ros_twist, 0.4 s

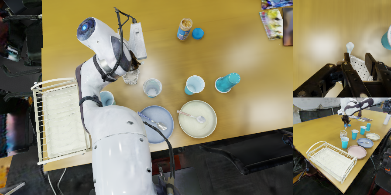R 769 -117 202, 11 -38 -92, -99 4 -14, 31. Camera 433 -97 864, 22 -3 -98, -22 -98 -2

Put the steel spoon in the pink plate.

twist: {linear: {x: 0.000, y: -0.001, z: 0.001}, angular: {x: 0.00, y: 0.00, z: 0.00}}
gripper: {position: 0.032}
